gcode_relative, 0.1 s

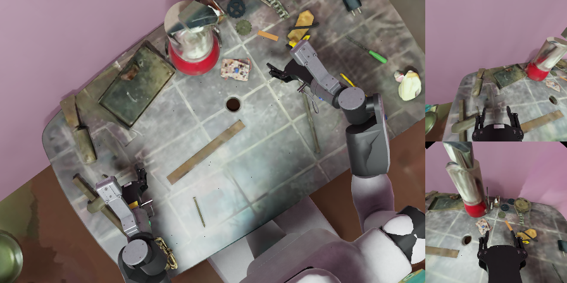R 438 -325 148, 78 10 -62, 13 -99 0, 63. L 431 183 157, 70 -16 -70, -19 -98 4, 60. Camera 328 -19 1298, 3 -3 -100, -60 -80 0

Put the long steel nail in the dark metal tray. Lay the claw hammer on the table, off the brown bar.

T1 G91 G1 X-11.9 Y-3.1 Z-8.2 A-0.3 B0.9 C-3.2 S53.3
T2 G91 G1 X-18.7 Y-9.1 Z-11.5 A1.1 B4.7 C-1.0 S49.1
